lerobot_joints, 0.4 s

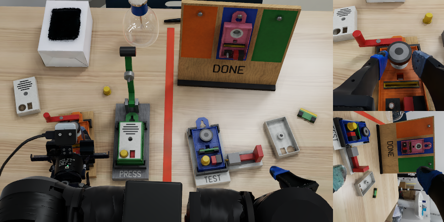R joints -78 48 10 110 -42 -35 20, 129 -192 186, 82 46 -34, 42 -10 90, 91. L joints 18 -10 2 78 -10 6 -6, 289 214 64, 90 11 -42, 9 -99 -7, 32. Camera -99 -8 1012, 42 1 -91, 2 -100 0
{"right_j1.pos": -78.1, "right_j2.pos": 47.6, "right_j3.pos": 9.7, "right_j4.pos": 110.0, "right_j5.pos": -41.5, "right_j6.pos": -34.6, "right_j7.pos": 19.8, "right_grip.pos": 100, "left_j1.pos": 17.6, "left_j2.pos": -9.9, "left_j3.pos": 2.4, "left_j4.pos": 78.3, "left_j5.pos": -9.8, "left_j6.pos": 5.9, "left_j7.pos": -6.2, "left_grip.pos": 35}

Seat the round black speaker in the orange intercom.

{"right_j1.pos": -78.1, "right_j2.pos": 47.6, "right_j3.pos": 9.7, "right_j4.pos": 110.0, "right_j5.pos": -41.5, "right_j6.pos": -34.6, "right_j7.pos": 19.8, "right_grip.pos": 100, "left_j1.pos": 15.8, "left_j2.pos": -9.5, "left_j3.pos": 2.7, "left_j4.pos": 73.7, "left_j5.pos": -9.7, "left_j6.pos": 5.6, "left_j7.pos": -9.0, "left_grip.pos": 0}
